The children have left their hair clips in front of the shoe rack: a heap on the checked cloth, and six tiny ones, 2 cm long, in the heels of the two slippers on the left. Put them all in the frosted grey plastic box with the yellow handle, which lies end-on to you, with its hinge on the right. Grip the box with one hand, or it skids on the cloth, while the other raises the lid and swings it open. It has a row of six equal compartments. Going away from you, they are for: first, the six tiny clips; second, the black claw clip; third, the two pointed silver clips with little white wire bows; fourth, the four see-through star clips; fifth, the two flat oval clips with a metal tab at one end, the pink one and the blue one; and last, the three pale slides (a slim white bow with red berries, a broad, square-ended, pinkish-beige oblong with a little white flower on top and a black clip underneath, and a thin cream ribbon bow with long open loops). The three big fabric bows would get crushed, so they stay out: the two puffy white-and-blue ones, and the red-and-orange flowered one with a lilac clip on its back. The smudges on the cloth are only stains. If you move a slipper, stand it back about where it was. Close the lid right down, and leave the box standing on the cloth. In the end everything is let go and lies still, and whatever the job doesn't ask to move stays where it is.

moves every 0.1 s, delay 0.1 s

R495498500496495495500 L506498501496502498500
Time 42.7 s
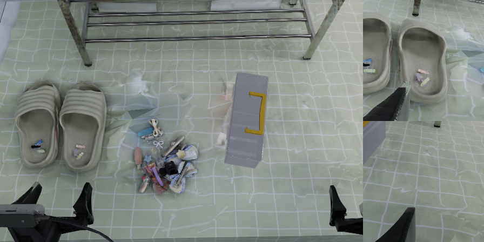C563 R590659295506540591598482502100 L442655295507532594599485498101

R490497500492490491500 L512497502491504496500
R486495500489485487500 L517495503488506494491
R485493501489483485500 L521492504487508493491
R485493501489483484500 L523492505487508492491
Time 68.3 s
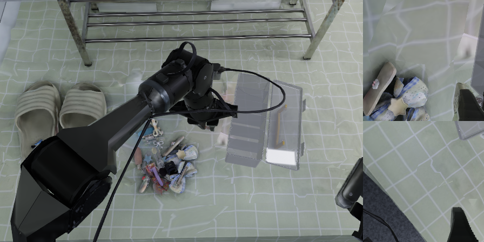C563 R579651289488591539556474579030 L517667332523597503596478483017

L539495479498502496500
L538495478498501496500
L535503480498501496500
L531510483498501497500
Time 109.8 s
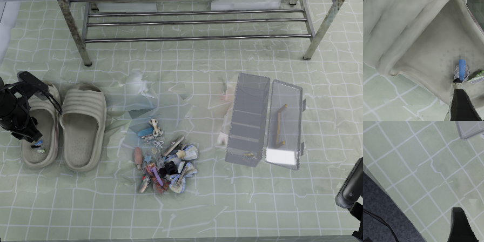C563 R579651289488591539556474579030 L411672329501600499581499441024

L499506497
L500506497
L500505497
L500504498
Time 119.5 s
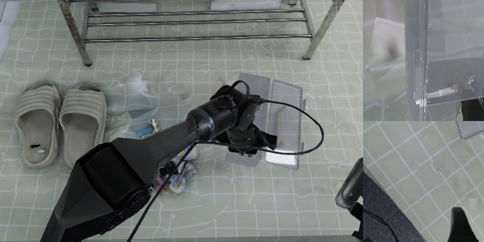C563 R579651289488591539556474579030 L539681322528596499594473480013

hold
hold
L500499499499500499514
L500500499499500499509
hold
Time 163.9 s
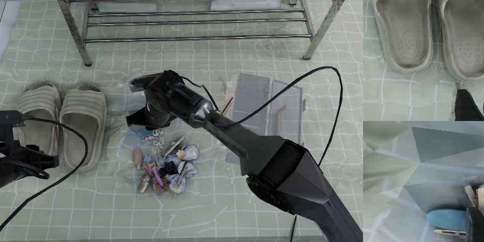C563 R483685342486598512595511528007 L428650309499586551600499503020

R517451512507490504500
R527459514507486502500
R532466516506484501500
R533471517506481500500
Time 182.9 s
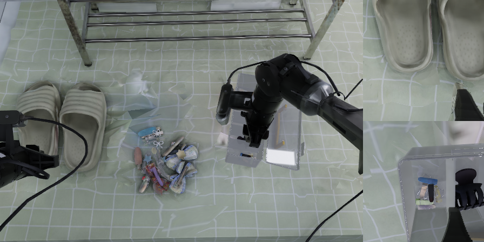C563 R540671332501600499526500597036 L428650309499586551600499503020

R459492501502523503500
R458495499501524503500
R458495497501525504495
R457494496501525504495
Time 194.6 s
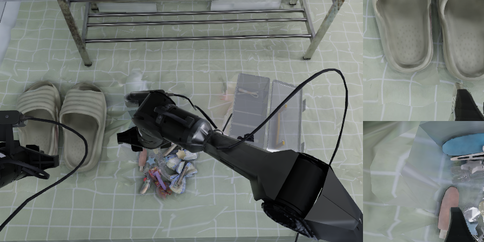C563 R482676325490599513599508514033 L428650309499586551600499503020

R514500500494498500500
R511501500495499499500
R509502499497499499500
R507503498498499498500
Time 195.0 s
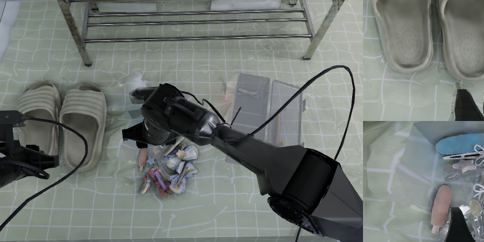C563 R484675326488599510598511515033 L428650309499586551600499503020

R506503498
R506503499
R506503499
R505503499
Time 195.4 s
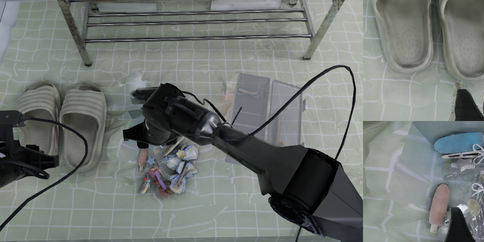C563 R484676326488599509598510516033 L428650309499586551600499503020

R504502499
R503501499
hold
hold
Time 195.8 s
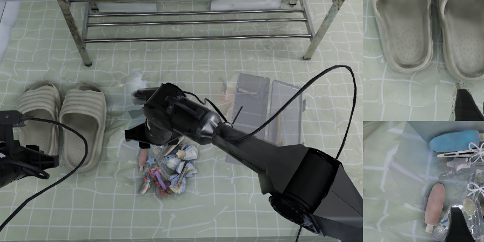C563 R485676326489599508598509516033 L428650309499586551600499503020

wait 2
R500500502501493499500
R501501504502485498500
R501502506503479498500
R500502508504476498500
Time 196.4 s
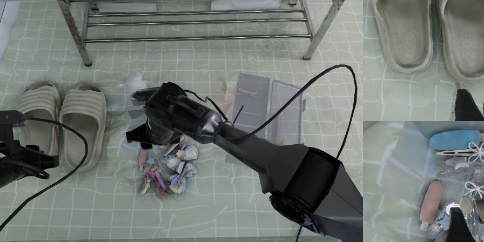C563 R486676326490599508596508525033 L428650309499586551600499503020

R500503509504476498496
R500504508504476498500
R500506508504476497500
R500507508504475497500
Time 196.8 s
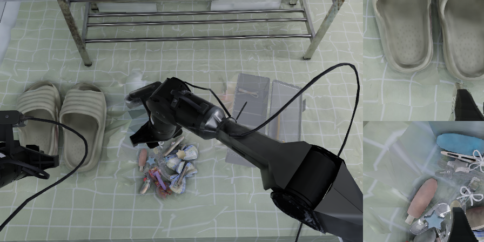C563 R487676328489599509586505550030 L428650309499586551600499503020

R499506508504475497500
R499506508504475497500
R500506508504476497495
R500506507504476497495
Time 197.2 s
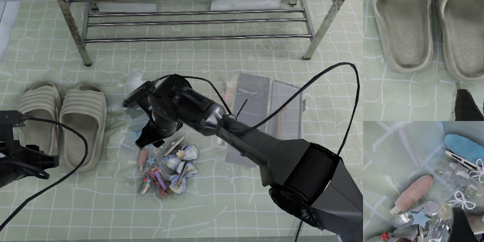C563 R488676330489599510569500572029 L428650309499586551600499503020

R500506508504476497495
R499506508504476498500
R500506508504476498500
R500506508504476498500
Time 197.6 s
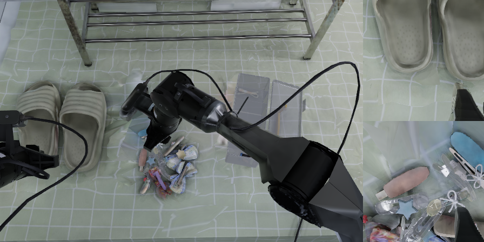C563 R489677332489599510547496588024 L428650309499586551600499503020

R499506508505476498500
R498506509505476498500
R498506509505476498495
R497506510505476498495
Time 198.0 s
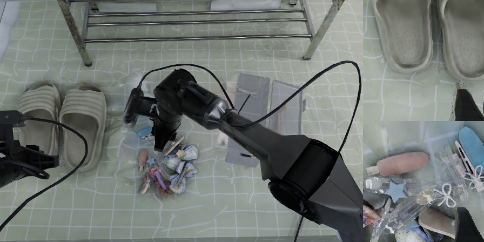C563 R490678334489599511522491597023 L428650309499586551600499503020

R498506509505476498495
R498506509505475498500
R499506508505475498500
R498506509505476498500
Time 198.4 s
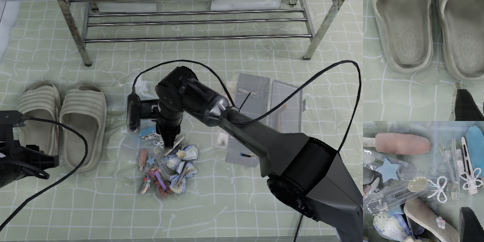C563 R490678337488598512494487599018 L428650309499586551600499503020

R497505507503484499500
R496504505502492500500
R497504502
R497504501
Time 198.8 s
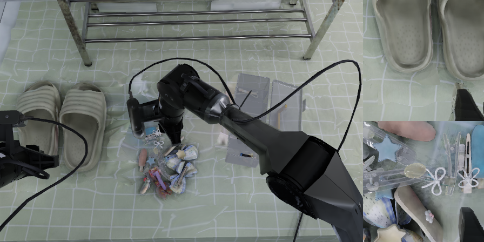C563 R490679338487598513477484596017 L428650309499586551600499503020

R497504501
R497504501
R497504501
R498502501
R498501501
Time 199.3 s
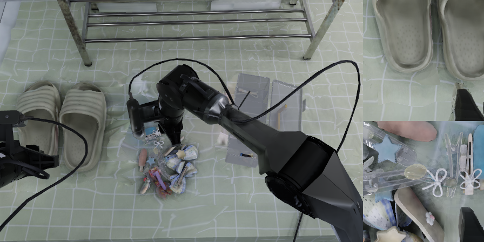C563 R490680338487598513477485596017 L428650309499586551600499503020

hold
hold
hold
hold
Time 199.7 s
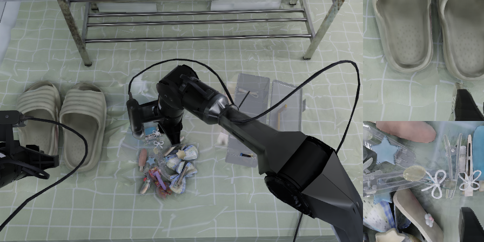C563 R490680339487598513477484596017 L428650309499586551600499503020

hold
hold
R500503500500500500495
R500506501500500500495
R501508502
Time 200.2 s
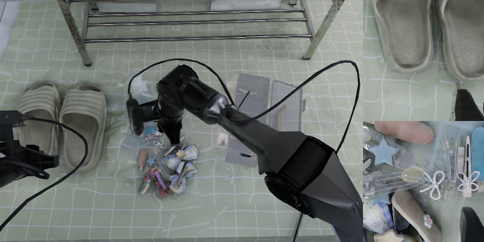C563 R489680339486598513477484596014 L428650309499586551600499503020

R502510502499500499500
R503511502
R503512501498501498500
R502510501498501498500
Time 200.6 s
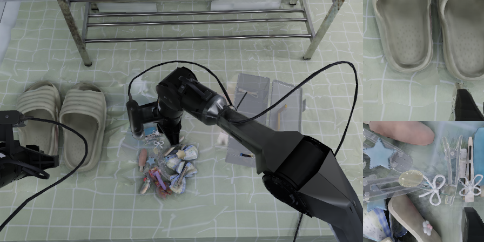C563 R489683339486598513477484596013 L428650309499586551600499503020

R502509501
R503509500498500498500
R504509500498500497500
R503510500498500497500
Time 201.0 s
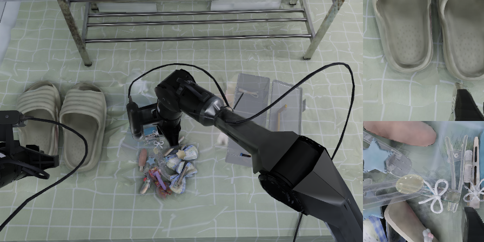C563 R489686340487598512477485596013 L428650309499586551600499503020

R504509499498500497500
R505508499498500497500
R506510498497501497500
R506511497497500497500
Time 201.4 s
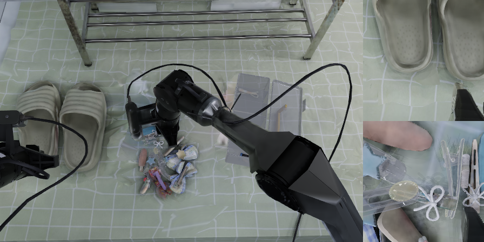C563 R488687340487598512477485596013 L428650309499586551600499503020

R506511497497500497500
R507511497497500496500
R507511497497500496500
R500500500500500500500
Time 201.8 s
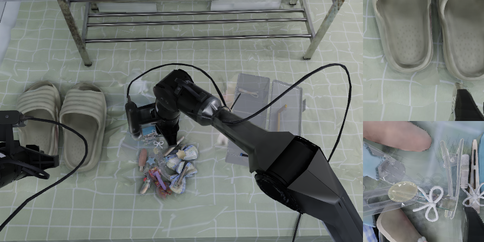C563 R488687341487598512477486596013 L428650309499586551600499503020

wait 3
R502500499
R503499498
R505498497
R507497496
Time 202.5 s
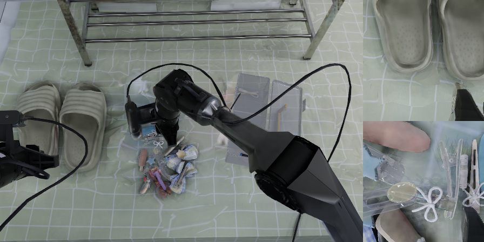C563 R488687341487598512477485596013 L428650309499586551600499503020

R507499496
R505501497
R503501499
R502500501
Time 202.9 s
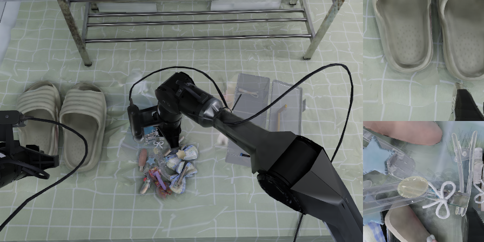C563 R489688339488599511477486596013 L428650309499586551600499503020

R501500501
R502501501
R502502500
R503503500
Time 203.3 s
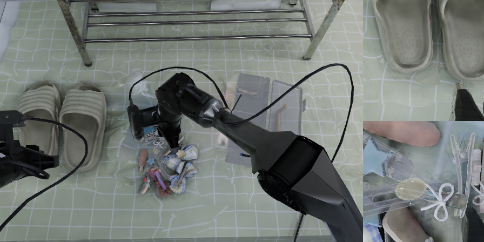C563 R489688340487598512477485596013 L428650309499586551600499503020

R503504500
R503505499
R503506499
R503506499
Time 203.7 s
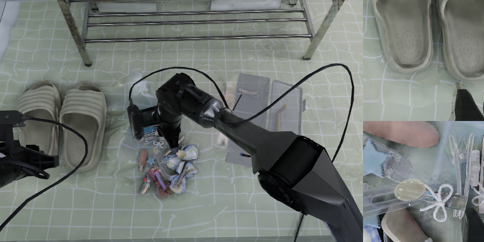C563 R489688340487598512477485596013 L428650309499586551600499503020

R503506499
R504506499
R504506499
R504506499
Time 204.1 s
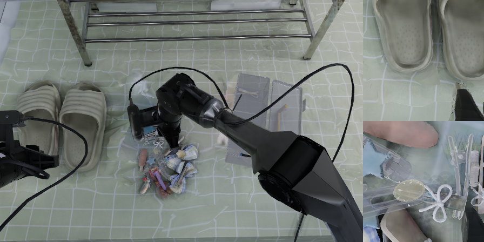C563 R489688340486598513477485596013 L428650309499586551600499503020

R504506499
R503506499
R503505499
R503505499
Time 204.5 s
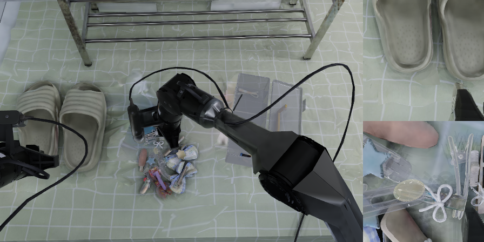C563 R489688340486598513477484596013 L428650309499586551600499503020

R502503499
R501501499
R499501499
R497501498
R498502498
R499502497
R500502498500500499495
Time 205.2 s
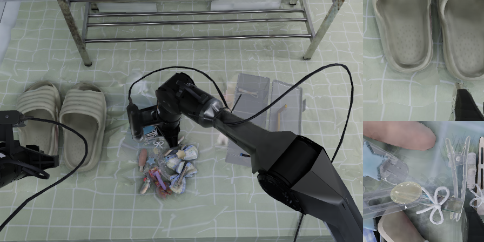C563 R488688340486598513477484596013 L428650309499586551600499503020

R500502498500500499495
R500502498500501499495
R500502498500501499495
R500502498500500499495
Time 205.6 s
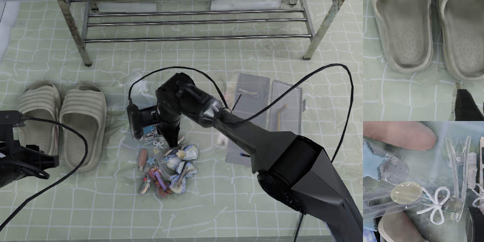C563 R488688340486598512477485596006 L428650309499586551600499503020

R500501498500500499495
R500501498500500499495
R500501498500500499506
hold
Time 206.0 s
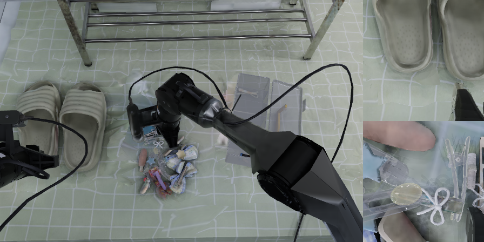C563 R488688340486598513478485596006 L428650309499586551600499503020

hold
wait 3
R500492499
R500484499
R500471500501500502500
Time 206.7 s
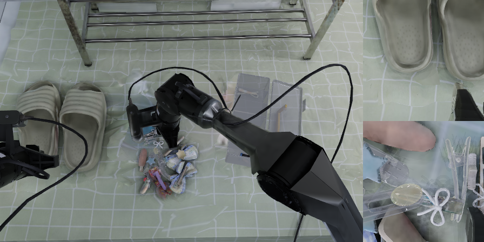C563 R488688340487598513478485596006 L428650309499586551600499503020

R500458502503500505500
R507449505505502506500
R514444506505504506500
R525451506503506504500
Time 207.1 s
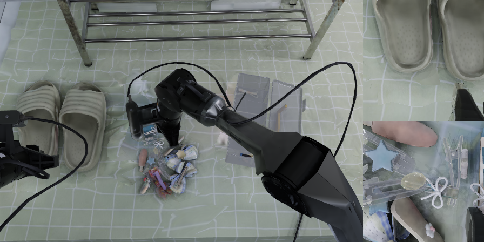C563 R489681339486598513477484596006 L428650309499586551600499503020

R533458506501508503500
R540466507500510502500
R543470508500510501500
R544476507499511501500
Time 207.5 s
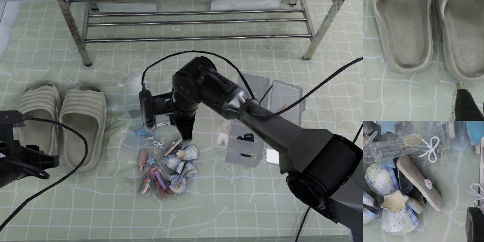C563 R499672339487598514484484597006 L428650309499586551600499503020

R544479507499511500500
R545483506498512500500
R545486506498512500500
R545488504498512499500
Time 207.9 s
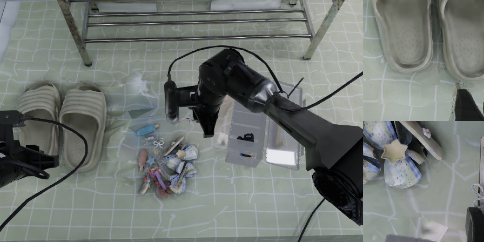C563 R513669340491599512495487599006 L428650309499586551600499503020

R545489503498512499500
R544489502498512499500
R544490502498511500500
R542490502498510500500
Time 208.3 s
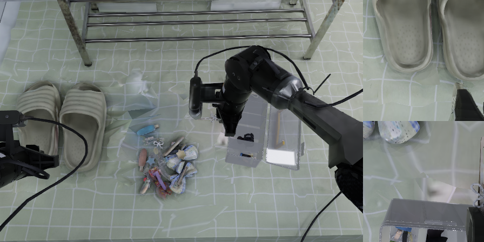C563 R526670339496600508507492599006 L428650309499586551600499503020

R537490502499508500500
R531489502500506500500
R520488502501504501500
R516488502
